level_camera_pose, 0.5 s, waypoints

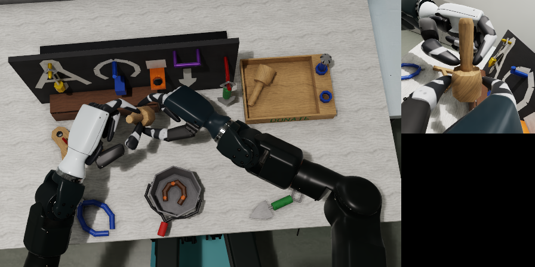R -121 1031 364, -97 24 -5, -14 -36 92, 41, tips -5 61 201, 1 118 199, -12 80 139, -35 88 135, -57 99 133. L -123 1005 351, 94 24 23, -11 -41 90, 16, tips -15 89 186, -7 159 172, 5 111 123, 28 117 119, 51 127 115. Camera 1231, 0 95 30, 100 0 0
R470758341403524495486464592041t500500500i500500500m500500500r500500500l500500500 L469751338594524523489459590016t500500500i500500500m500500500r500500500l500500500

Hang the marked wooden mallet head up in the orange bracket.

R470758341403524495486464592000t500499500i500501500 L469751338594524523489459590035t499492498i500505501
